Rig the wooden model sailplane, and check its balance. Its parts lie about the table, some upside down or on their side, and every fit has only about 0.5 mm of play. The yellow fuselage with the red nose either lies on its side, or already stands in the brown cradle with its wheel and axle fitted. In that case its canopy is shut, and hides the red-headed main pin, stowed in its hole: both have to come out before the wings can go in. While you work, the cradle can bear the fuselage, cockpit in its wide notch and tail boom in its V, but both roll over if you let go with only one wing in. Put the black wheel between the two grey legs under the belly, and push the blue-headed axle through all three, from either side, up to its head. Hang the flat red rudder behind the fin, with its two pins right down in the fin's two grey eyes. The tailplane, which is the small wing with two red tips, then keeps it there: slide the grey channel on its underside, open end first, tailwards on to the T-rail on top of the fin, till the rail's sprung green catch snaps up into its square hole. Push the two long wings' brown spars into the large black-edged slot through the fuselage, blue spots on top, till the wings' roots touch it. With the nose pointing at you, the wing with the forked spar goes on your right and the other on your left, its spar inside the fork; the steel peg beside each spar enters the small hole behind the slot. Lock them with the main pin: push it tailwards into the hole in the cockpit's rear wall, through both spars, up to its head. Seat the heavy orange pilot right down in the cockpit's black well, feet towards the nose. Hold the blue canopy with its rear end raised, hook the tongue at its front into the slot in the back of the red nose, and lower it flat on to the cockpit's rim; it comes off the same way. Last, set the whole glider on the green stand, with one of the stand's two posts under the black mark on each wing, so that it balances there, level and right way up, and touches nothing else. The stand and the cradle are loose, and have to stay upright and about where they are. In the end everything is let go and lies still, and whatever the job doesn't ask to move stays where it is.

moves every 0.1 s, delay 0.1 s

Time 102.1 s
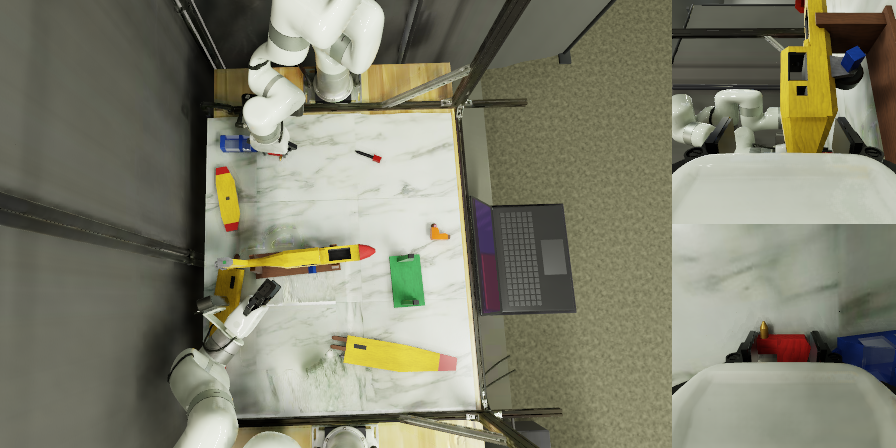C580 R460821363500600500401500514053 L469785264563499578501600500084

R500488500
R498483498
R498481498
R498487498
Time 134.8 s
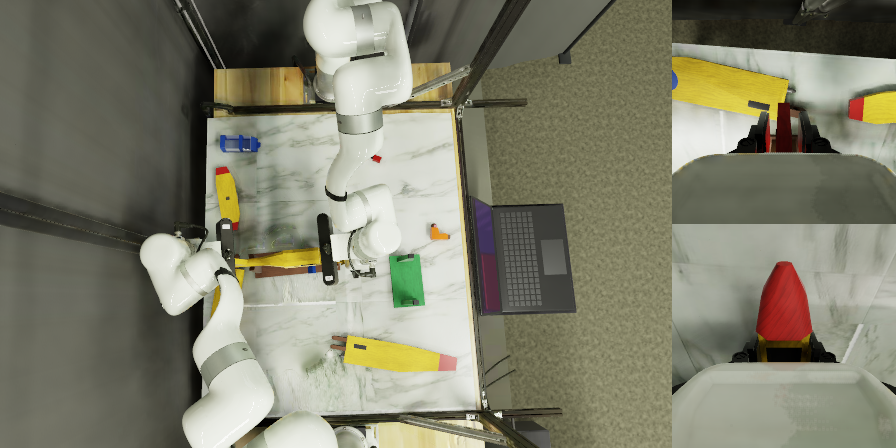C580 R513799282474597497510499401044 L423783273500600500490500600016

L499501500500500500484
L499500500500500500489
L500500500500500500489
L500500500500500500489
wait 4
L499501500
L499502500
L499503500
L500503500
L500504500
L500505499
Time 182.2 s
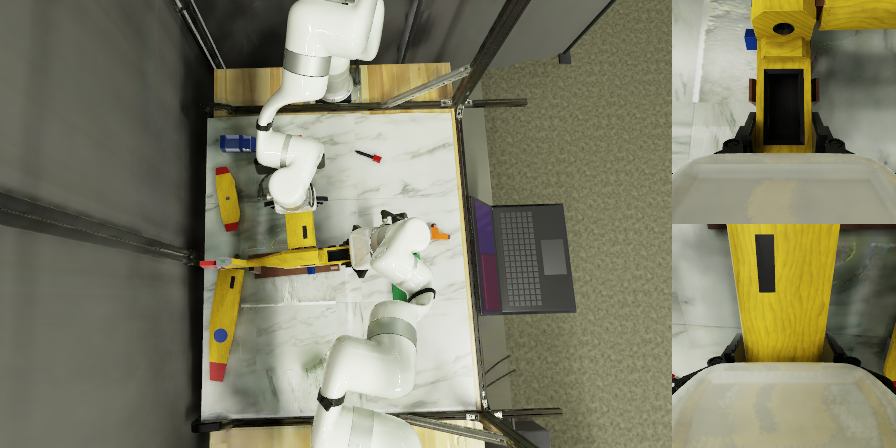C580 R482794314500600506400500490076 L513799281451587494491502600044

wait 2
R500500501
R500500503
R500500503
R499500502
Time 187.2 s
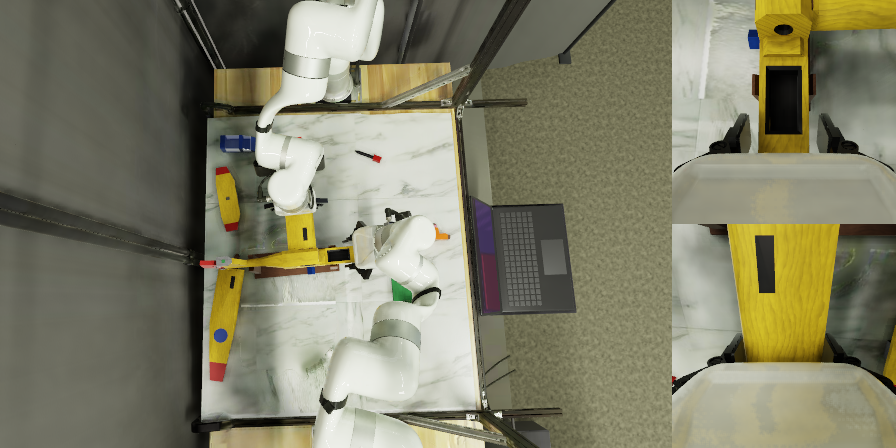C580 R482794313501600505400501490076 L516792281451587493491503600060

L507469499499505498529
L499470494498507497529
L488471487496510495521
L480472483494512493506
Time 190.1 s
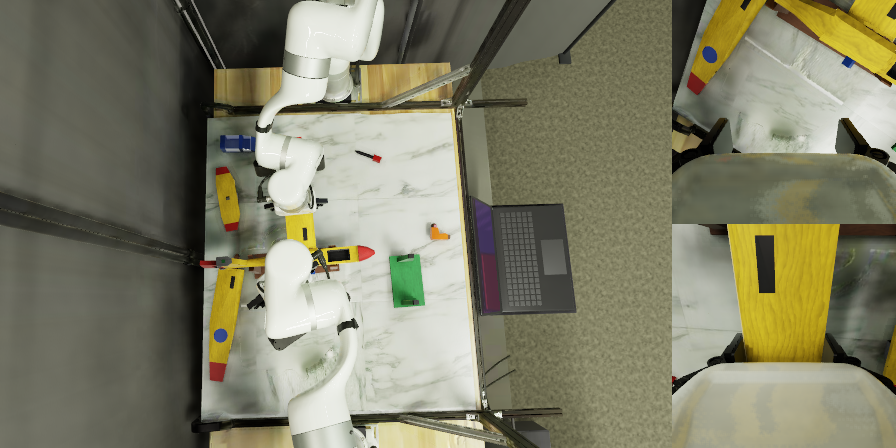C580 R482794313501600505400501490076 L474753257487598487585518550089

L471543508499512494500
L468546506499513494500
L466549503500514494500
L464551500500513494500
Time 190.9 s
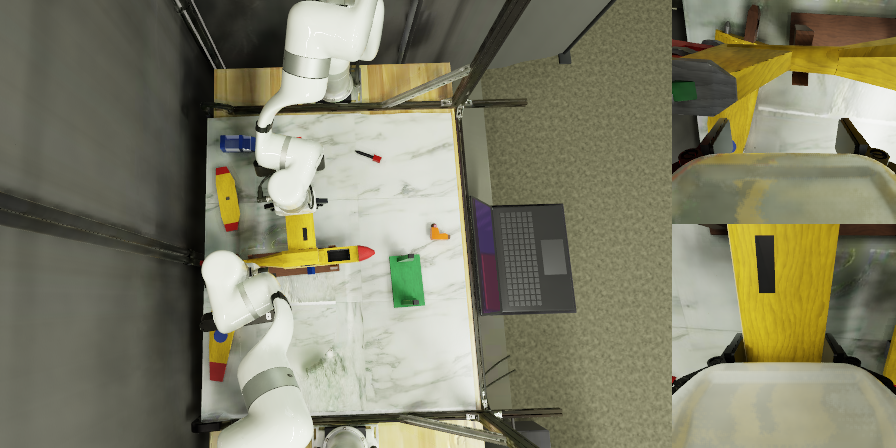C580 R482794313501600505400501490076 L445791259497600495599503509089

L470545483501511497500
L472541482501510497500
L476537483501508498500
L480532484501506499500
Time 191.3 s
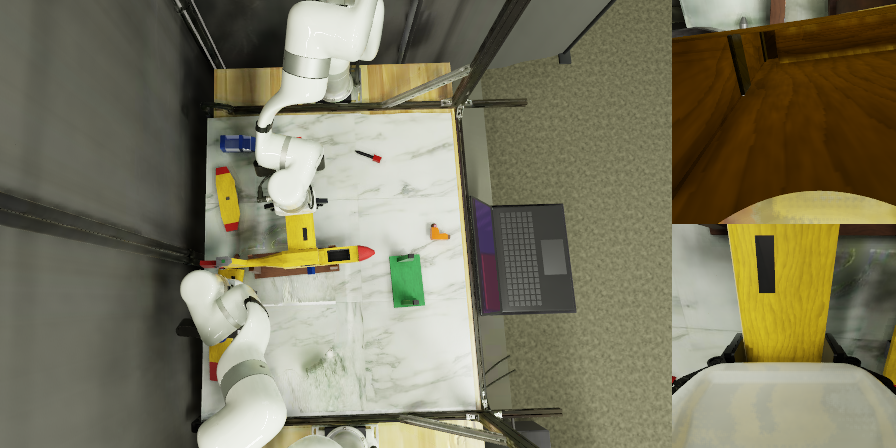C580 R482794313501600505400501490076 L432807253499600499600501493089

L485526485501505499500
L489519488500504499500
L494511493
L498505497
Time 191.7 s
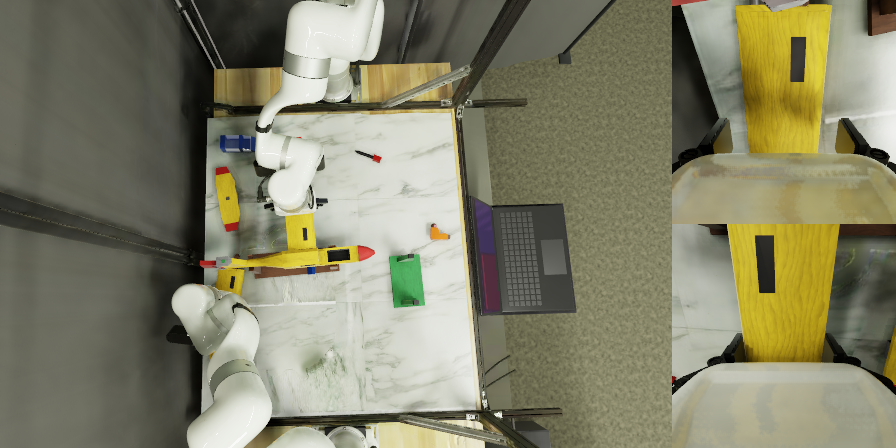C580 R482794313501600505400501490076 L427815249500600499599500487089

hold
hold
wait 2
L500502500
L500503500
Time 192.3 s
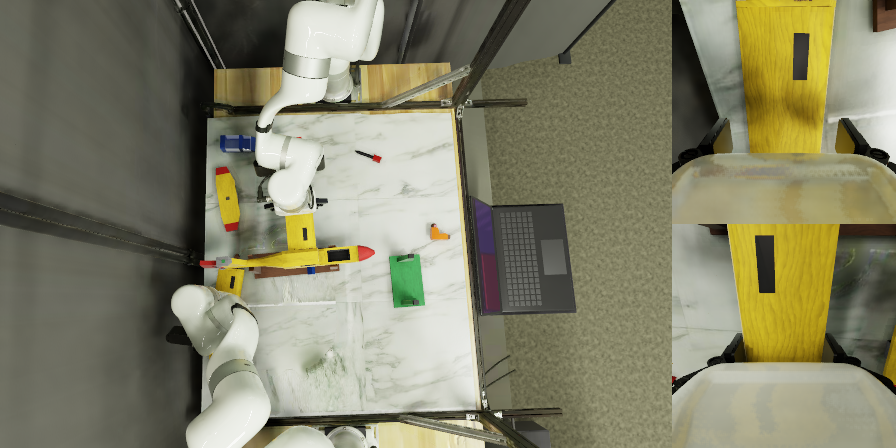C580 R482794313501600505400501490076 L427815249500600499599500487089

L500503500
L500502500
L500503500
L500503500
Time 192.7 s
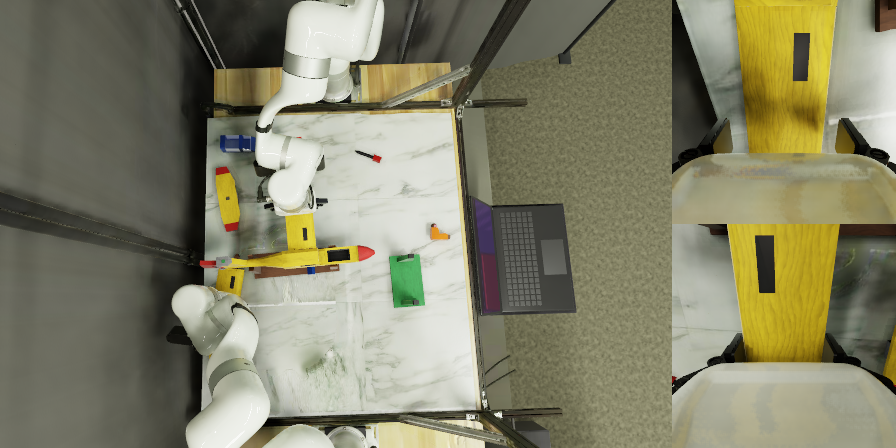C580 R482794313501600505400501490076 L427816249500600499599500487089

L500503500
hold
L500502500
L499502500
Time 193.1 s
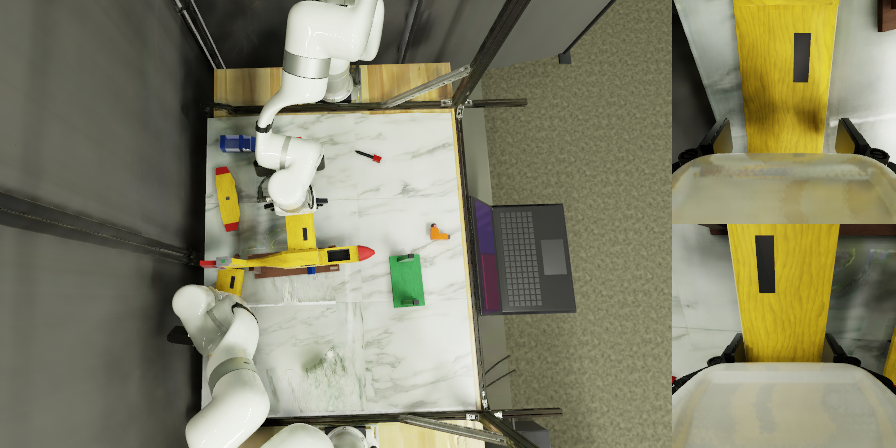C580 R482794313501600505400501490076 L427817249500600499599500487089

L500503500
L500503500
L500503500
L500503500
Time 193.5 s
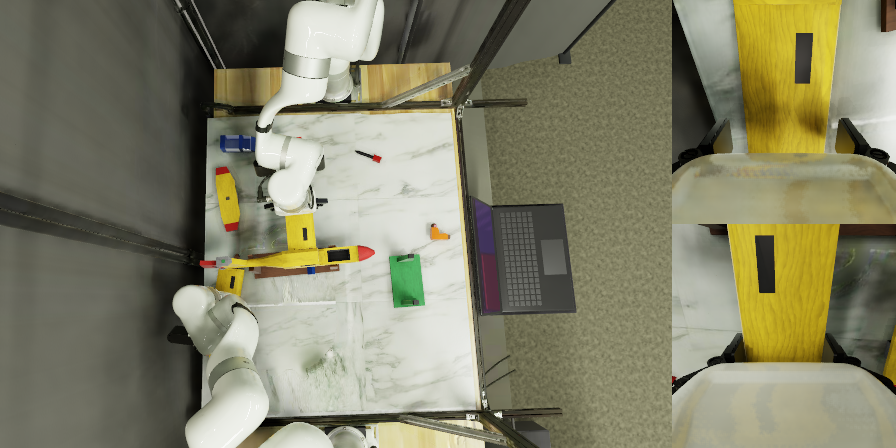C580 R482794313501600505400501490076 L427818249500600499599500487089

L500503500
L500503501
L500503500
hold
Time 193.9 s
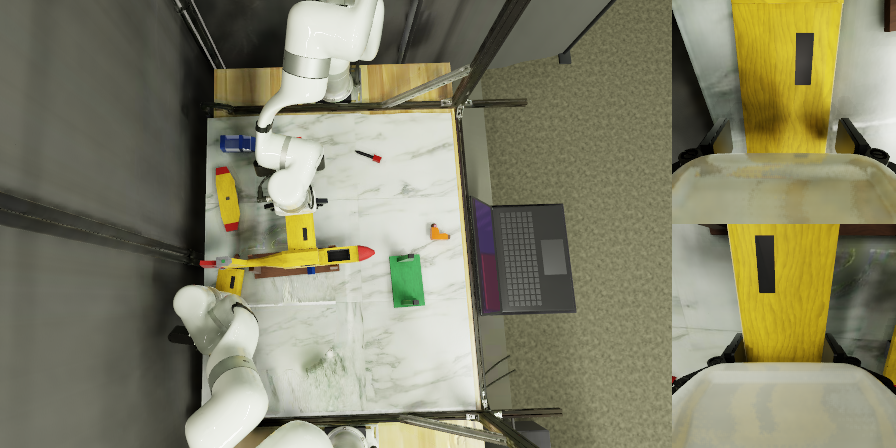C580 R482794313501600505400501490076 L427819249500600499599500487089

L500502500
L500503500
L500503500
L500502500
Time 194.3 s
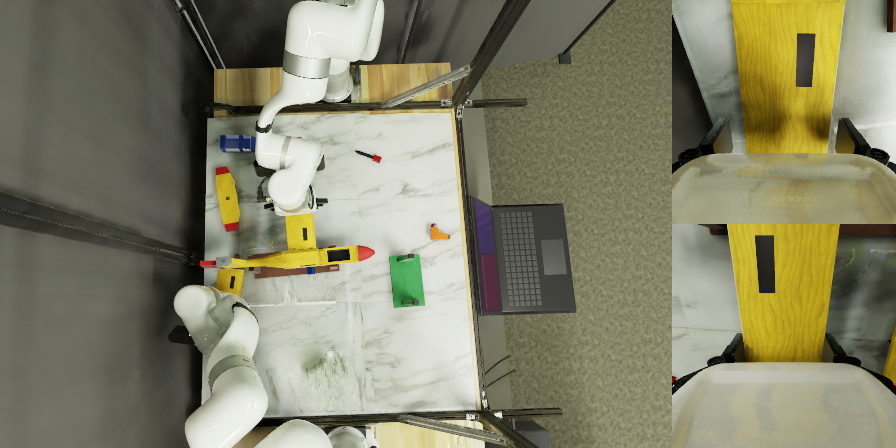C580 R482794313501600505400501490076 L427820249500600499599500487089

L500502500
L500503500
L500503500
L500503500
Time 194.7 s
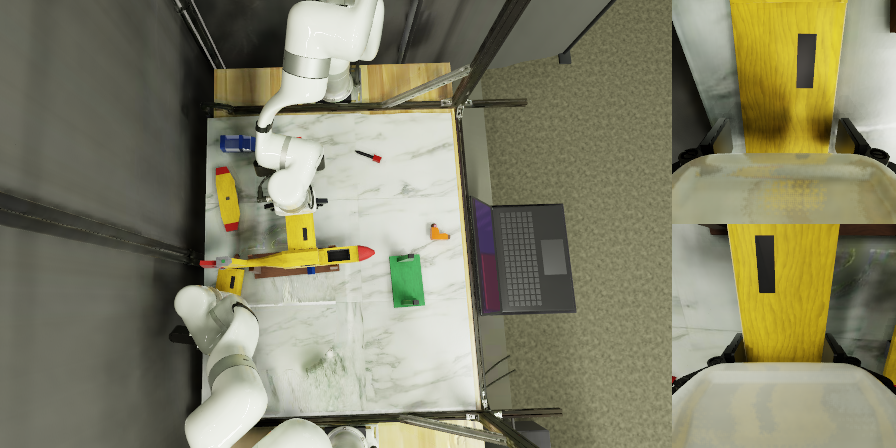C580 R482794313501600505400501490076 L427821249500600499599500487089

L500503500
L500503500
L500502500
L500502500
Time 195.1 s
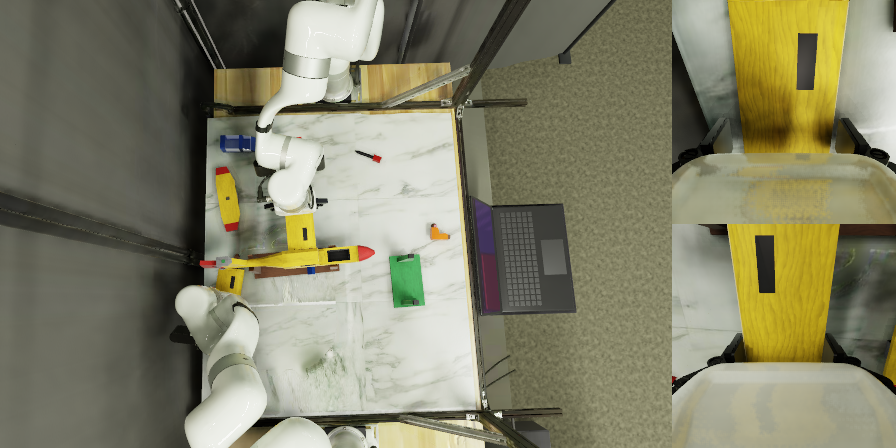C580 R482794313501600505400501490076 L427822249500600499599500487089

L500502501
L500503500
L500502501
L500502500
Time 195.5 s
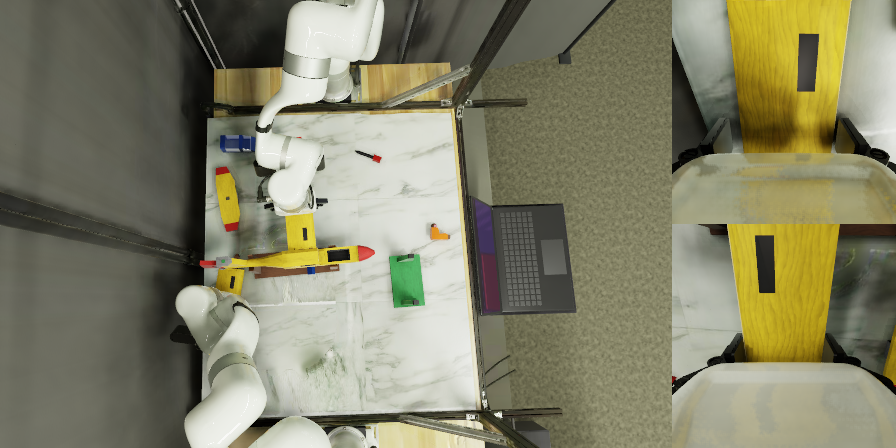C580 R482794313501600505400501490076 L427823249500600499599500487089

hold
L500501500
L501501500
L501502500
L501502500
L501502500
L500500500
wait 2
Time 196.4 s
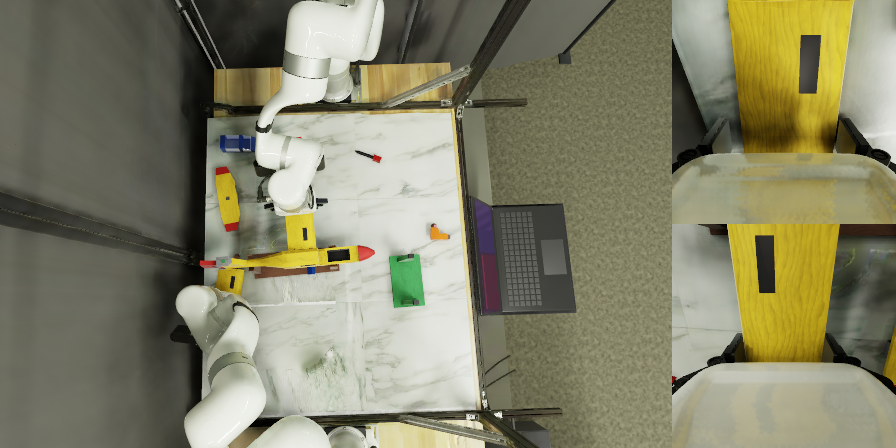C580 R482794313501600505400501490076 L427823249500600499599500487090

hold
L500498500
L500495500
L500495500
L499497501
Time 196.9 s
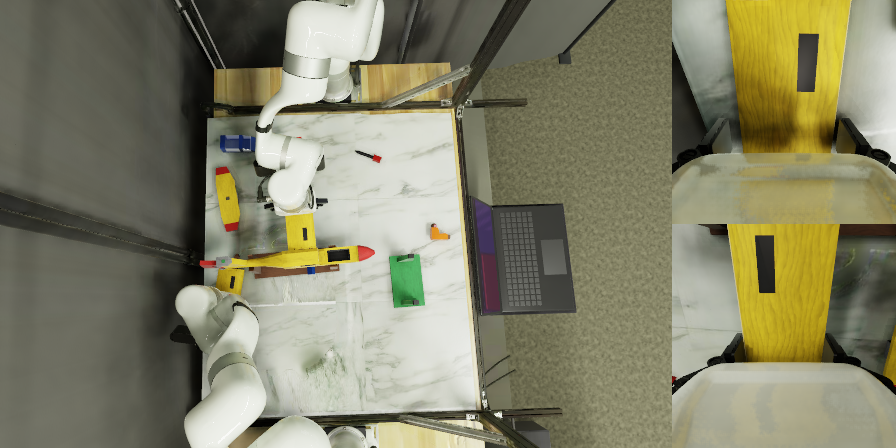C580 R482794313501600505400501490076 L427822249500600499599499487090

hold
hold
L500499500500500500460
L500499500500500500460
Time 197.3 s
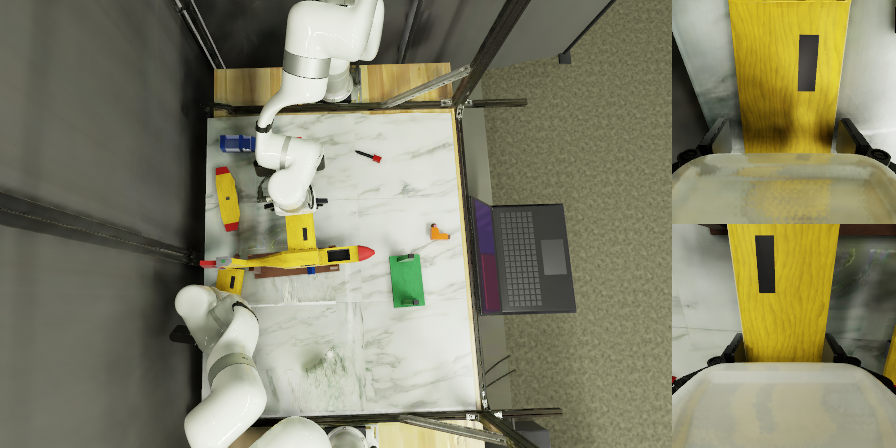C580 R482794313501600505400501490076 L427822249501600499599499487080

L500499500500500500460
L500500500500500500460
L500500500500500500460
L500500500500500500460
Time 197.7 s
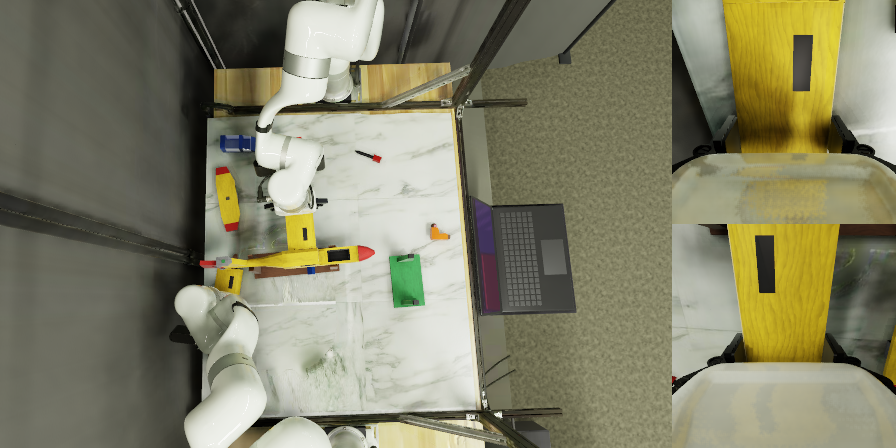C580 R482794313501600505400501490076 L427822249500600499599499487076

L500498500
L500496500
L500492501
L500489501
L499484501
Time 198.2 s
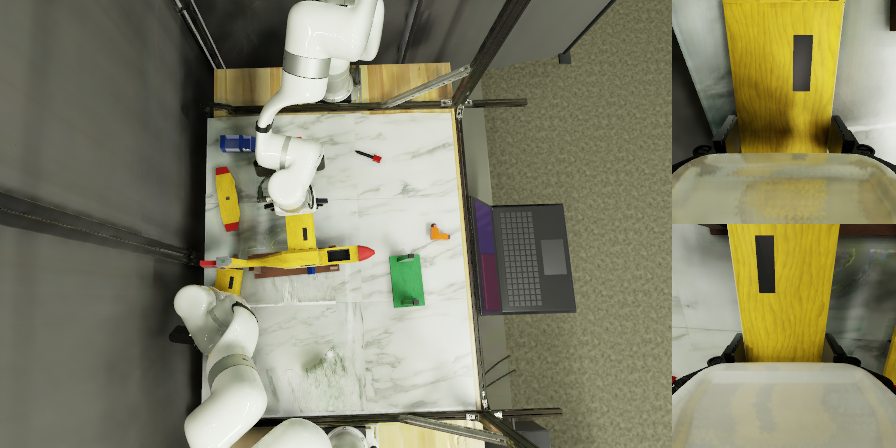C580 R482794313501600505400501490076 L427820249501600499599499487076

L499481501
L499488502
L498495502
hold
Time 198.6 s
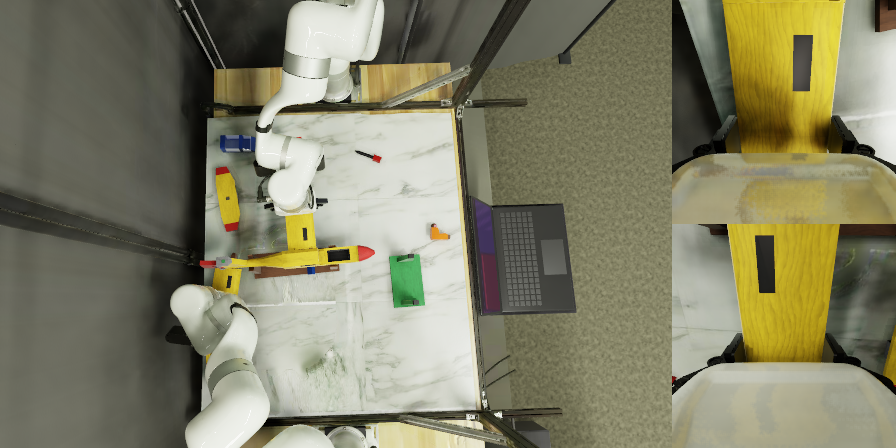C580 R482794313501600505400501490076 L427815249501600499599499487076

hold
L498495491
L496486469
L497478445
L501476433
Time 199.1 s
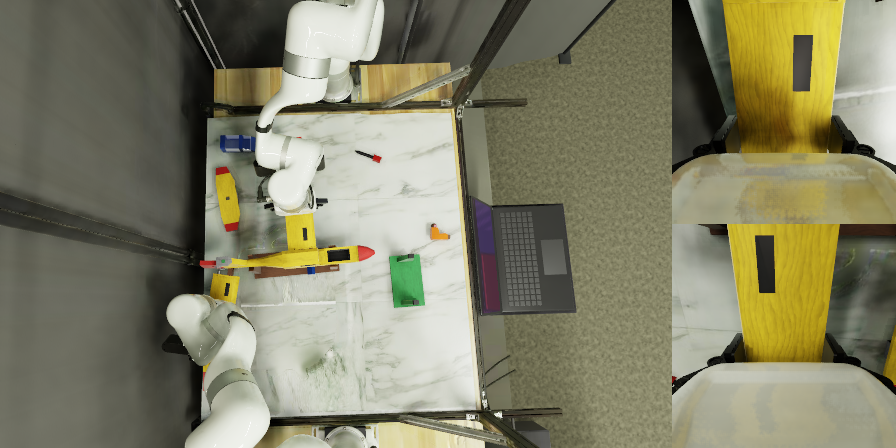C580 R482794313501600505400501490076 L426810237500600499599499486076

L506480436
L507488456
L504496482
L502499496
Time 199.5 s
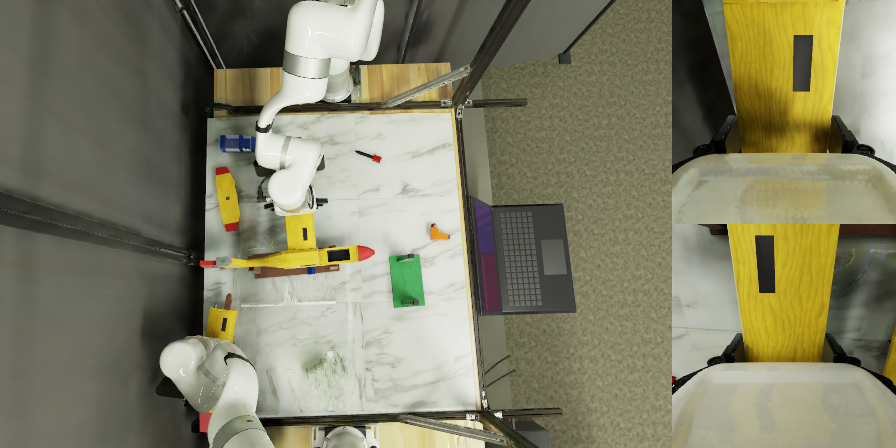C580 R482794313501600505400501490076 L427805219501600499599499487076

L500500500
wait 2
L507495504
L525483514500498500490
L547470523499496499490
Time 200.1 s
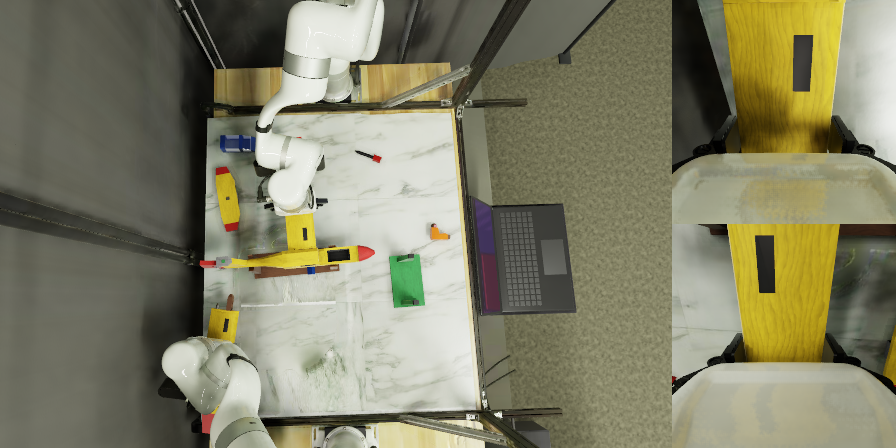C580 R482794313501600505400501490076 L432803221501600499599499490076

L561462525498495500490
L564462520498495501490
L556468513499497500490
L536480506500499500490
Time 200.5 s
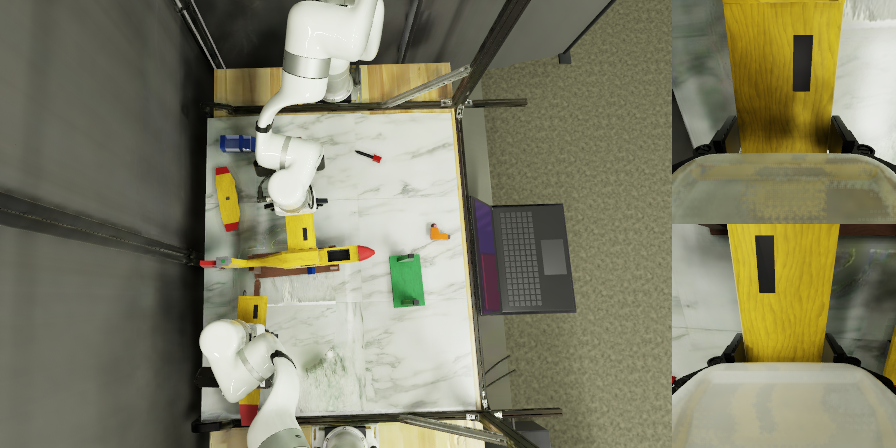C580 R482794313501600505400501490076 L457788229502600495600498498076

L514492502
L504499500
hold
hold
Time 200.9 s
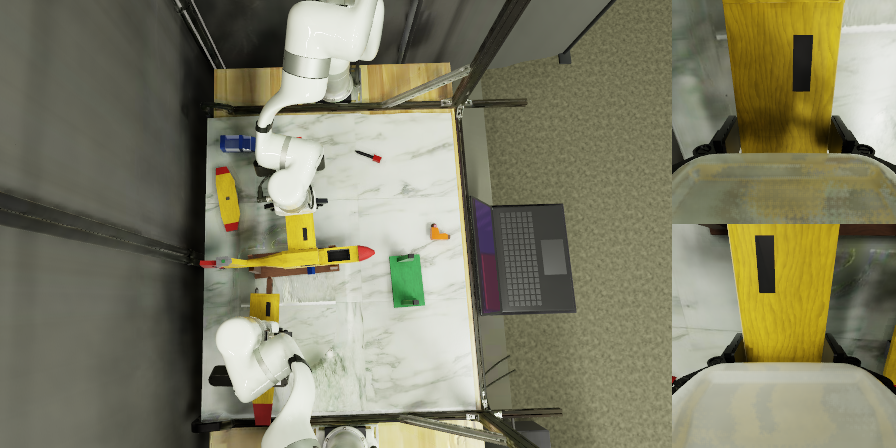C580 R482794313501600505400501490076 L461786230502600496600498498076

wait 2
L506500501500499500490
L523503506499497500490
L542506509498496500490
L554508508497496501490
L555508505497495501490
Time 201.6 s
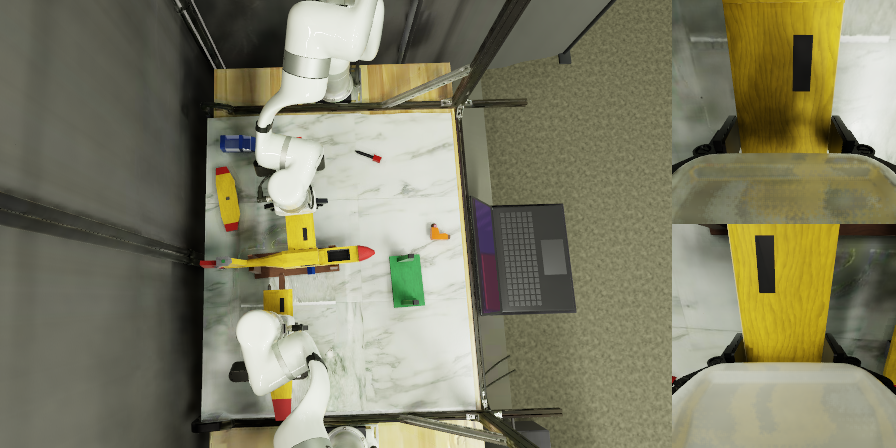C580 R482794313501600505400501490076 L476788233501600493600499506076

L548507501498496500490
L530505499
L512502499
L503501500
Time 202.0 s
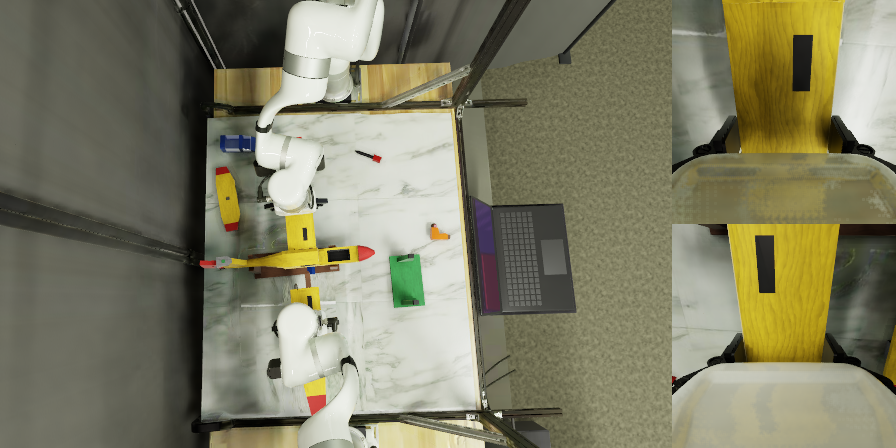C580 R482794313501600505400501490076 L490790233502600491600499509076

L500500500
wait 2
L500500503
L499500507499501500490
L499501510
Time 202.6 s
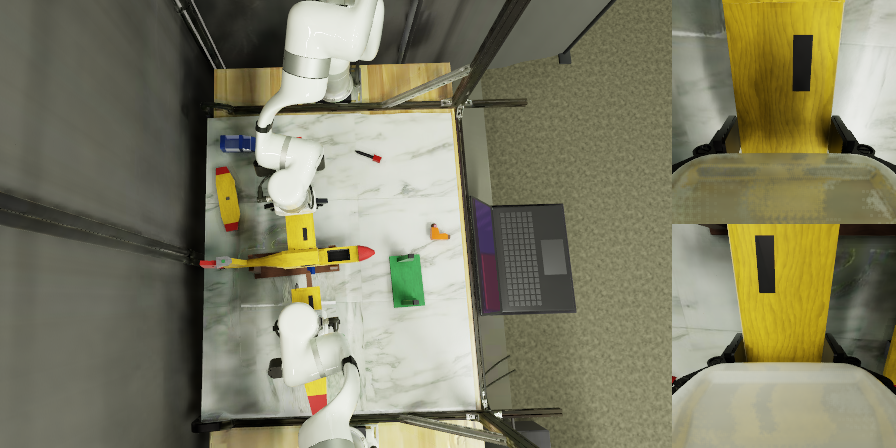C580 R482794313501600505400501490076 L490790234502600491600499509076

L499501511
L499500508
L499499506
L499500505
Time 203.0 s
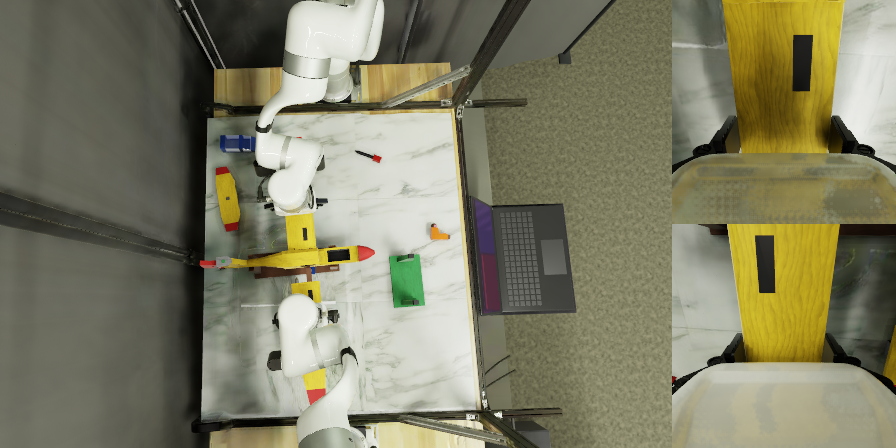C580 R482794313501600505400501490076 L489790237502600491600499509076

L499500505
L499500507
L500500508
L500501508
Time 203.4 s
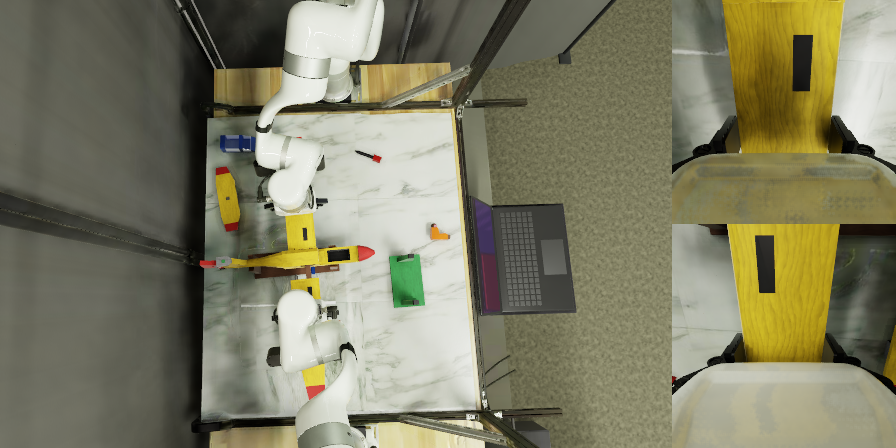C580 R482794313501600505400501490076 L489791240502600491600499509076

L499500508
L499500507
L499500506
L500500506
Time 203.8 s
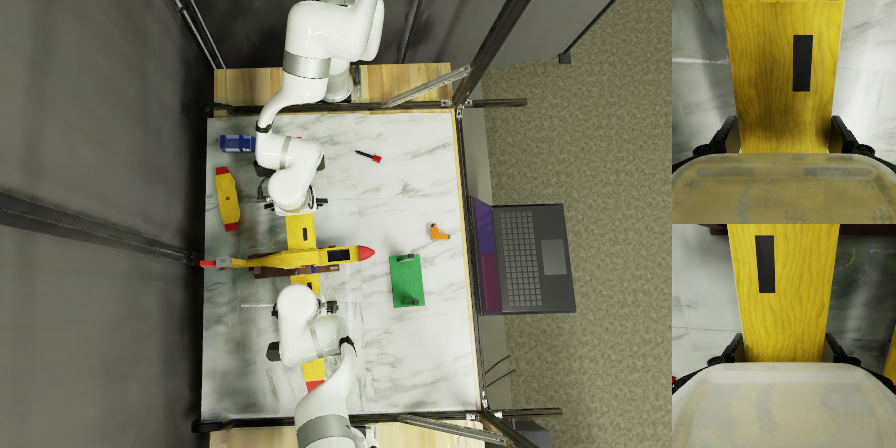C580 R482794313501600505401501490076 L489791242502600491600499508076

L500500506
L500500506
L500500505
L500500504
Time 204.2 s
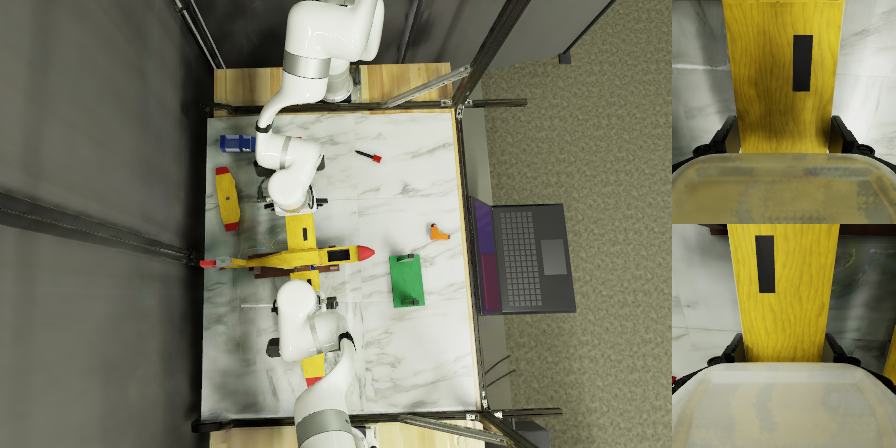C580 R482794313501600505401501490076 L488791244502600491600499509076

L500500504
L500500504
L500500504
L500500503
